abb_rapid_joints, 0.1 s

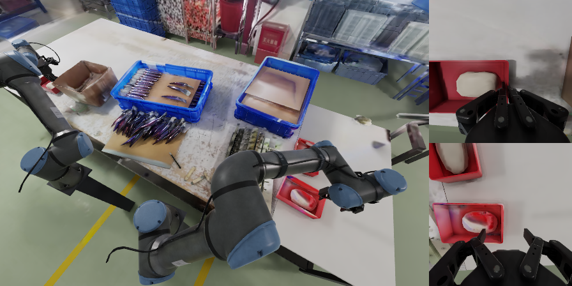R joints -143 -132 -65 -73 90 -44, 350 -992 94, 0 0 -100, -17 -99 0, 88. L joints -31 -140 -59 -71 90 58, 517 924 42, -1 0 -100, 0 -100 0, 5. Camera -1 -569 882, 49 20 -85, 38 -93 0
T_ROB_R: MoveAbsJ [-143.0,-132.5,-64.9,-72.9,90.3,-44.0], vmax, fine, tool0;
T_ROB_R: g_MoveTo 87.6;
T_ROB_L: MoveAbsJ [-30.8,-140.1,-59.1,-70.6,90.2,58.4], vmax, fine, tool0;
T_ROB_L: g_MoveTo 4.9;

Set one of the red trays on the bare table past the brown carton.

T_ROB_L: MoveAbsJ [-30.8,-140.1,-59.2,-70.4,90.2,58.4], vmax, fine, tool0;
T_ROB_L: g_MoveTo 21.6;
